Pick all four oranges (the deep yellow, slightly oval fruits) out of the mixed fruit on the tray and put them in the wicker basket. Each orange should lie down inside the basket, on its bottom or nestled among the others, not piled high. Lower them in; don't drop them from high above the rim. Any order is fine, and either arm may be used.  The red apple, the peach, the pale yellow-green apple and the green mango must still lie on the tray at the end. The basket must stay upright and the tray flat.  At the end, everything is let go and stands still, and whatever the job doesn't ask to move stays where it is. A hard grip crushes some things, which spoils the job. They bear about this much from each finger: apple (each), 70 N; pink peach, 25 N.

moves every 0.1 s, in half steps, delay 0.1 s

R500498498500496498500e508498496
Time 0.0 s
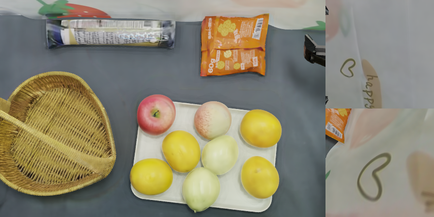C581 R580692321477559577596502528107e573655198 L418660320526530592596502472107e427655189

R496494492502486492500e529492489
R487488481503472486500e559482477
R478490463501458480500e585468470
R466496446499446476500e602454467
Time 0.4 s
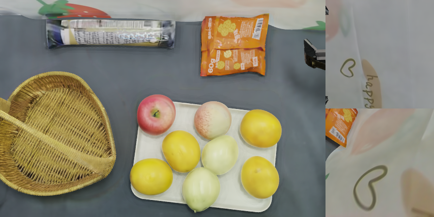C581 R578690319470560574591495541107e581652195 L418660320526530592596502472107e427655189

R453508424493436476500e610440469
R445520399487432477500e613426475
R442528379483430481500e609416481
R446534363479430485500e598412493
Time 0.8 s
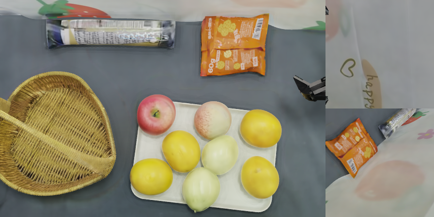C581 R567690303449568553562486577107e602640190 L418660320526530592596502472107e427655189

R458532360477436487500e584414502
R470528370476446489500e566422509
R481520393478460493500e547440512
R491512432486476497500e528462507
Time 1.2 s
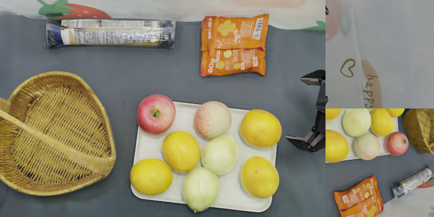C581 R558695277440578518524496597107e617625190 L418660320526530592596502472107e427655189

R497506470494490498500e512484503
R498504490
hold
hold
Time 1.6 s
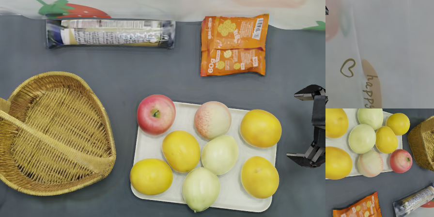C581 R558697271439579510517500599107e620621191 L418660320526530592596502472107e427655189

hold
hold
R510520502500494500488
R518542507500488500488
R512556509500486500491
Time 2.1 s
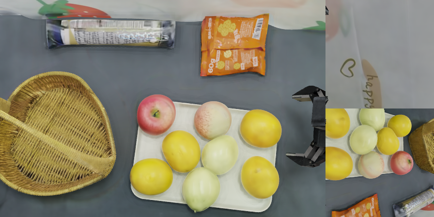C581 R558699271439579508513500599101e620622193 L418660320526530592596502472107e427655189

R496556508500486502500
R482552507500486502500
R474550507502486500500
R468544507502492502500
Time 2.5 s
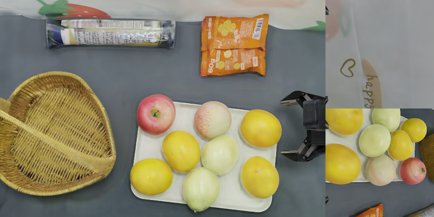C581 R558711271439579501502500600095e616628198 L418660320526530592596502472107e427655189

R468536505
R474528503500498502500
R478522503
R482518503
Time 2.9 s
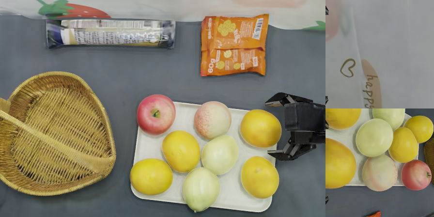C581 R553718272438579499499500600095e612634200 L418660320526530592596502472107e427655189

R484514501
R488512501
R488512501
R488512501
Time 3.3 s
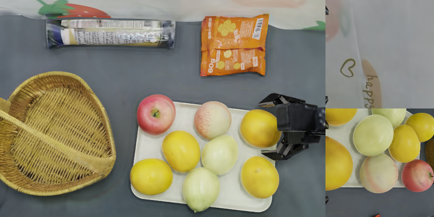C581 R550721272438579499498500600095e610636201 L418660320526530592596502472107e427655189

R488510499
R494504500500502500460
R496498500500500500460
R498496500500500500460
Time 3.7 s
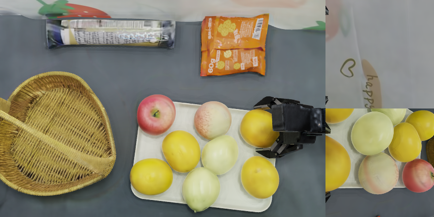C581 R549722272438579499499500600082e609637202 L418660320526530592596502472107e427655189

R498498500500500500460
R498500500500500502460
R498500500500500502460
R498500500500500500460
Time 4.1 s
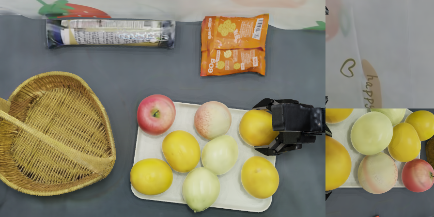C581 R549722272438579499499500600076e609637202 L418660320526530592596502472107e427655189

hold
hold
hold
R492466502
R488430503
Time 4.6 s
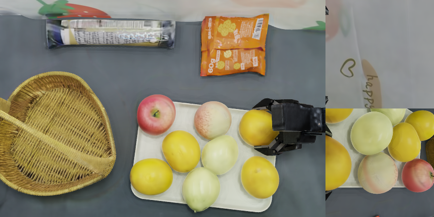C581 R548721272439579499499500600076e609636201 L418660320526530592596502472107e427655189

R473416515504500504490
R463424518504502504490
R449436524504502508490
R441444529506502510490
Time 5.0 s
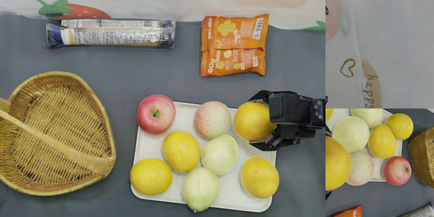C581 R542707274437577500500500600076e611635201 L418660320526530592596502472107e427655189

R434456531505504512490
R433464529505502514490
R433474527503502516490
R433476525503504516490
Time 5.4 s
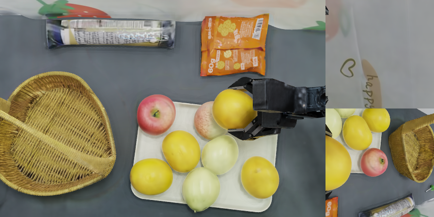C581 R530699280430572504502497600076e606639203 L418660320526530592596502472107e427655189

R431482521503506514490
R431484519503506514490
R429486515501506514490
R431488515501506514490
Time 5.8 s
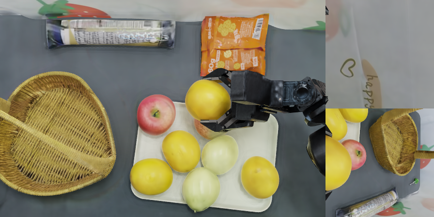C581 R516696283424564508507496600076e599645205 L418660320526530592596502472107e427655189

R429488513501504514490
R431488511501506512490
R432488509502506510490
R430488507502504510490
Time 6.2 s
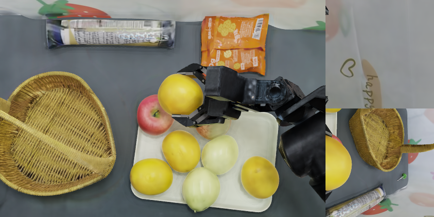C581 R503695286419558512512496599076e590650206 L418660320526530592596502472107e427655189

R430490507500504508490
R430490505500504506490
R428490505
R428490503502502502490
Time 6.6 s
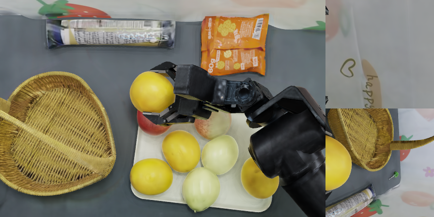C581 R489694286417554514515497599076e581653208 L418660320526530592596502472107e427655189

R430490505
R428490503502500500490
R430494503502500496490
R428494499504500496490e466502534
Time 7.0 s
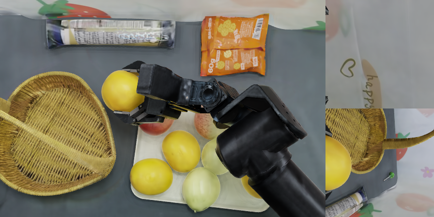C581 R475694287418555516517497599076e573655211 L418660320526530592596502472107e427655189

R434494499504500494490e474500537
R446498498504498492490
R454496500506498494490
R472496499
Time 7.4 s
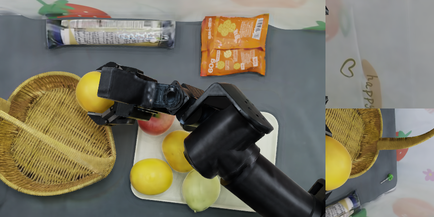C581 R464694286421559517517493598076e566656217 L418660320526530592596502472107e427655189

R478498501e499496526
R480502503502500496490e501494530
R484502501504498494490
R484498501504498496490
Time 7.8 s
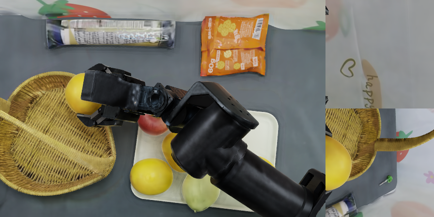C581 R459695286422560518516492598076e565655221 L418660320526530592596502472107e427655189

R484500501
R484500501504498498490e499494524
R484500501504498496490e501492528
R490500504
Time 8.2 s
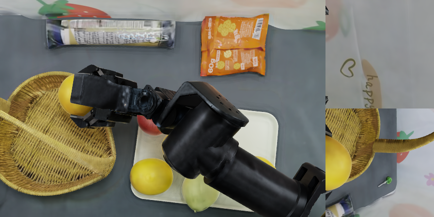C581 R456695285423561518515490598076e563655223 L418660320526530592596502472107e427655189

R494498504
R496496502
R498496502
R498496502
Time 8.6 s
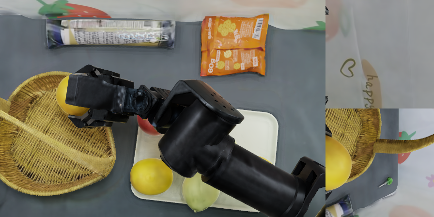C581 R455696285424562518514489598076e562654225 L418660320526530592596502472107e427655189

R498496502
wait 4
R476506497
R450514496500500502490
R438520493500500504490
R444526495
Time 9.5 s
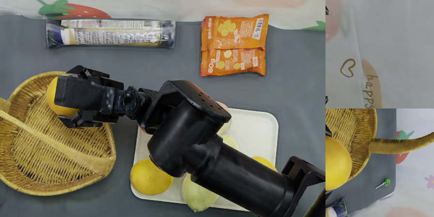C581 R449697285423561519515489598076e558654226 L418660320526530592596502472107e427655189

R450536496500500502490e471492525
R452540496500500504490e475490529
R468546501
R476542499500498502490
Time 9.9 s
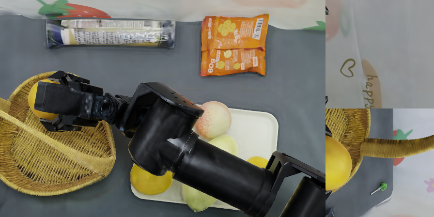C581 R438704284422559519516489598076e551653229 L418660320526530592596502472107e427655189

R480536497
R492520500e497492520
R494516502
R496520504
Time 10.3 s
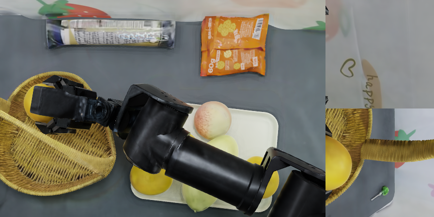C581 R435710284421558518515490598076e548652232 L418660320526530592596502472107e427655189

R498524500
R496516500502500500490
R496514502
R496516500
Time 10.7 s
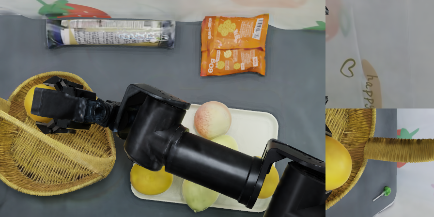C581 R434713284421558519516490598076e547650235 L418660320526530592596502472107e427655189

R498514502
R500510504
R500504504502498500519
R500500502502500502519
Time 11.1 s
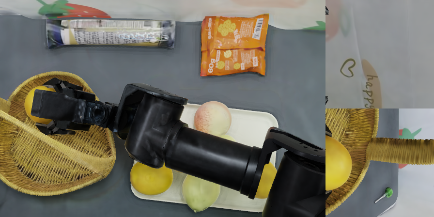C581 R433715284421558519516490598076e547649238 L418660320526530592596502472107e427655189

R502500500500500500517
R504506498498500498505
R506508500
R504506502
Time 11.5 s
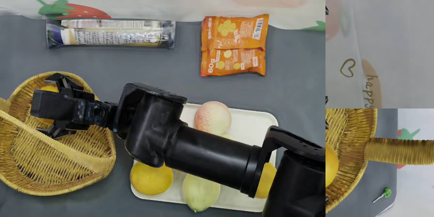C581 R433715284420557519515489598094e547648239 L418660320526530592596502472107e427655189

hold
hold
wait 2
R514470501
R526436501500498496500
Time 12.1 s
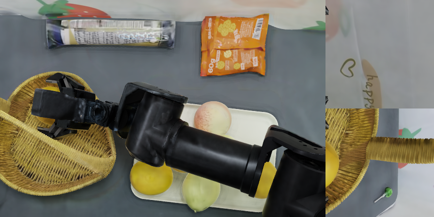C581 R433715284421558518515490598094e548648239 L418660320526530592596502472107e427655189

R542424508
R550426508502500498500
R561450513
R561462519498502500500
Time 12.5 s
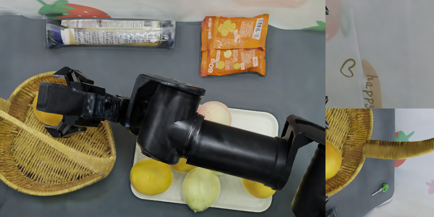C581 R442702284422560518514490598094e559648241 L418660320526530592596502472107e427655189

R567478523496504500500
R567482523496504500500
R569486517e560484505
R567486513498504496500e558484503
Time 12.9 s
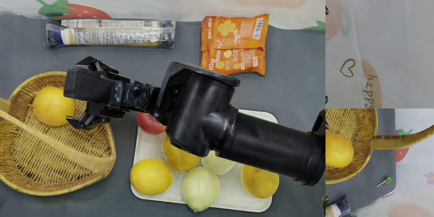C581 R454697287422561517516493598094e571646242 L418660320526530592596502472107e427655189

R569484513502504494512
R566480509504502496512
R568482503504502496509
R568482495
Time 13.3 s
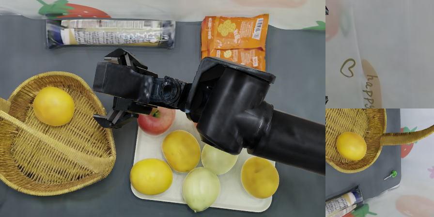C581 R467693289425563519518491598105e582643241 L418660320526530592596502472107e427655189

R542490496
R538490496
R539486490
R542488494500502498500
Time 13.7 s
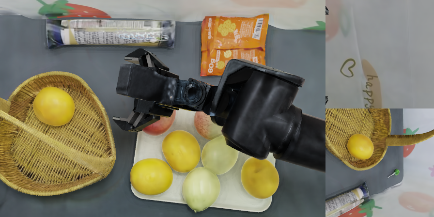C581 R477690288425563520518490598107e590640239 L418660320526530592596502472107e427655189

R524492495
R520494497
R522494495498504498500
R524496497
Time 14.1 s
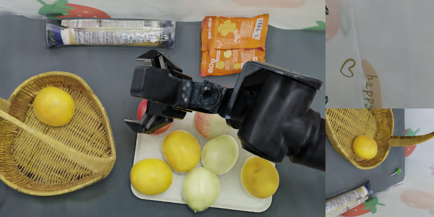C581 R482689287426564521519490598107e595638237 L418660320526530592596502472107e427655189

R516494497
R516496497498502498500
R516496497
R516494499500502500500
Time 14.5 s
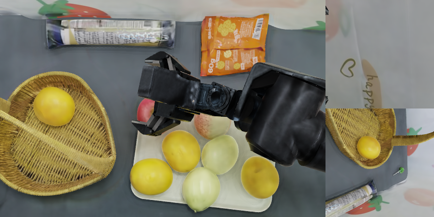C581 R485688286427565521520491598107e597637236 L418660320526530592596502472107e427655189

R514496499498504500500e507502486
R508498498e502504490
hold
hold
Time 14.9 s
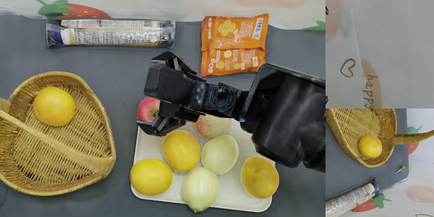C581 R487687286428566522522492597107e599637234 L418660320526530592596502472107e427655189

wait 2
Re502500498
R504500498500502502500e502502490
R508502494498504504500e507506478
R516508491496508506500e510510466
R523510489494510508500e512512455
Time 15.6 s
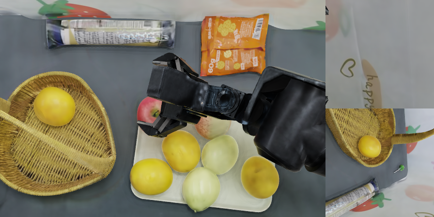C581 R488687285427564523524493597107e599638231 L418660320526530592596502472107e427655189

R531514485492512508500e513512443
R537516484492516510500e515510435
R545520480490518510500e517506425
R557526475490518506500e520502419
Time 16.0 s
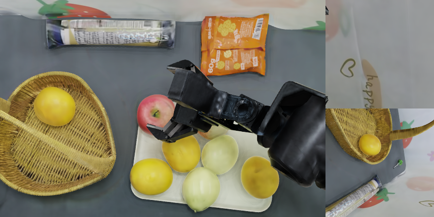C581 R494689283425560527533500594107e602640220 L418660320526530592596502472107e427655189

R567528471490518504500e522494413
R576532465490520504500e524486407
R584534462492520502500e524478405
R592536452492518498500e524468405
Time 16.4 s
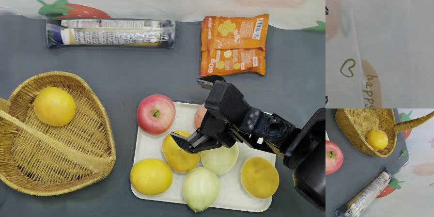C581 R508693279427559534546506589107e606639203 L418660320526530592596502472107e427655189

R597534446490516494500e526460407
R599532441492516492500e526450413
R601528439494512492500e526442417
R599526431493508488500e525436425
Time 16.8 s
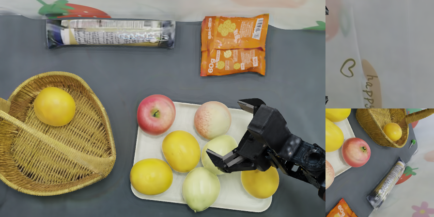C581 R527698270433562540556507583107e611630186 L418660320526530592596502472107e427655189

R597518430493506486500e525430435
R587510430493504486500e523426443
R583508430495500486500e522426453
R573502431495496488500e520426463
